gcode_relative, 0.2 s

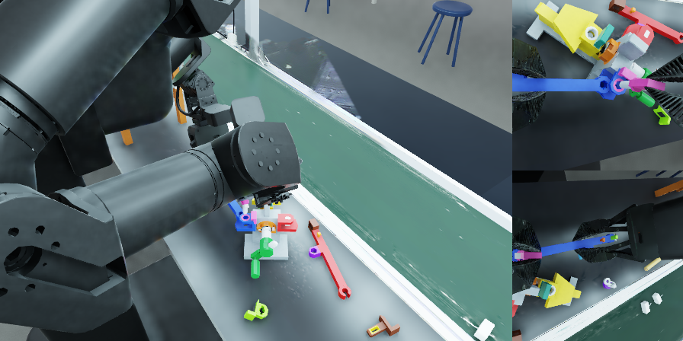R 117 -132 177, 18 59 -78, 96 -28 1, 8. L 126 -23 92, -3 -43 -90, -100 8 -1, 16. Camera -169 -601 717, 42 62 -66, 83 -56 0

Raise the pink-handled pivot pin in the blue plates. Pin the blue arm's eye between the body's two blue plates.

T1 G91 G1 X0.0 Y0.0 Z0.0 A0.0 B0.0 C0.0 S0.0
T2 G91 G1 X-1.0 Y-4.2 Z-0.3 A0.0 B0.0 C0.0 S0.0
